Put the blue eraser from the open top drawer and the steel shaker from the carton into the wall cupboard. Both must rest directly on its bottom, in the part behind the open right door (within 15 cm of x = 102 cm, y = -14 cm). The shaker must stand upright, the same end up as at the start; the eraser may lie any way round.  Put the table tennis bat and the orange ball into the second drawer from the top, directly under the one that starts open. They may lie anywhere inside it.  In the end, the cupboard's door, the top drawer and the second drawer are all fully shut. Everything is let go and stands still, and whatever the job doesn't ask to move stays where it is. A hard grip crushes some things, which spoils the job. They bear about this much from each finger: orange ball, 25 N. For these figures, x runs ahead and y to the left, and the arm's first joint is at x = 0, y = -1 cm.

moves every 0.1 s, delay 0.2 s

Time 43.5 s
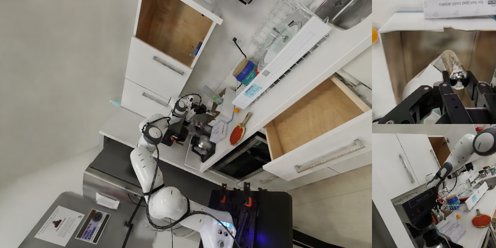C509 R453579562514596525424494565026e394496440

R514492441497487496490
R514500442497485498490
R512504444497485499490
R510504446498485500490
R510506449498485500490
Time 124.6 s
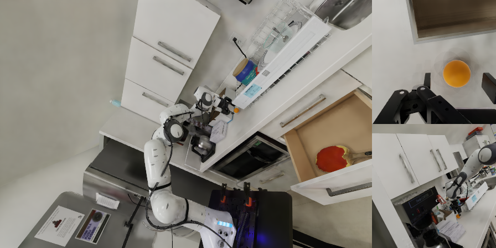C509 R484623535500599514577491564070e419516433

R508508506501500498470
R509504507501500498470
R508504506500500498472
R508504505500500498482
R507504505500500498491
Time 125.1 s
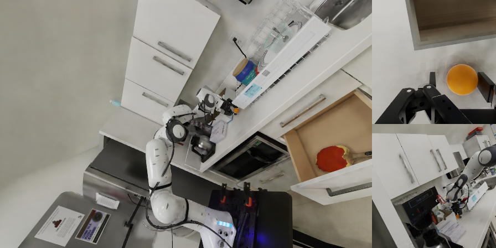C509 R484626535500599515577490564048e420519434

R505504505
R502504504
R501504502
R499504500
R499503499
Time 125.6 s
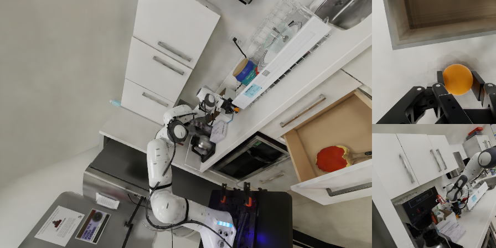C509 R486626537502599515576489564040e420520435

R499503498
R499503498
R496496494
R494490489
R491480483
R487470476
R486466474
R485463474
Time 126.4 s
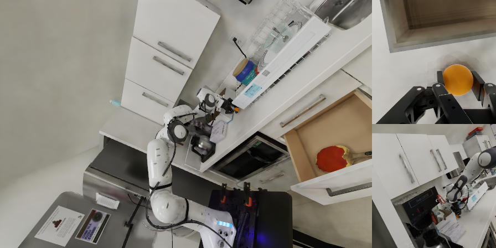C509 R486626536503599515576489564040e419519434

R486470479
R486478484
R488485488
R489488491
R490489493
